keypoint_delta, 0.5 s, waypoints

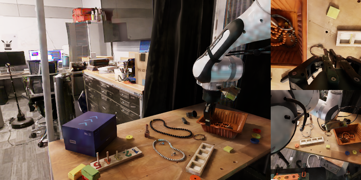R 333 366 771, -1 100 2, -58 1 -82, 6. Camera 466, -1 25 97, 100 3 0

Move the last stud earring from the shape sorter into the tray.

R557509593498500491505500500
